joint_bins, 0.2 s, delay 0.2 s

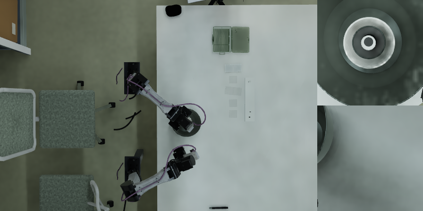R joints 25 87 77 -57 0 0, 321 -158 202, 35 17 -92, 43 -90 0, 89. L joints -41 101 85 -56 0 -1, 304 49 168, 25 -20 -95, -64 -77 -1, 89. Camera 173 176 1987, -1 -2 -100, 100 0 -1

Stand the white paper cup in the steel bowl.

done
